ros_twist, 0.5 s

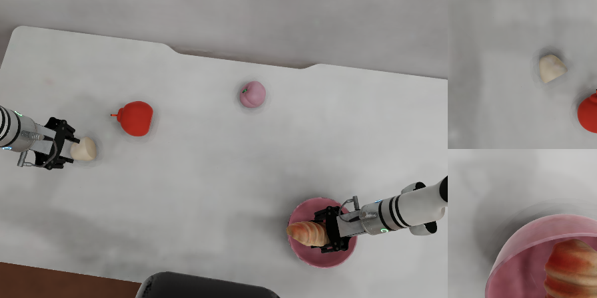R 274 -181 87, -15 56 -82, -96 -27 0, 42. L 332 312 249, 16 -19 -97, 97 -12 19, 32. Camera 105 -11 1062, 31 5 -95, 15 -99 0

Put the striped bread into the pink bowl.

right_twist: {linear: {x: 0.001, y: 0.000, z: -0.044}, angular: {x: 0.00, y: 0.00, z: 0.00}}
right_gripper: {position: 0.000}
left_twist: {linear: {x: 0.000, y: 0.000, z: 0.000}, angular: {x: 0.00, y: 0.00, z: 0.00}}
left_gripper: {position: 0.032}
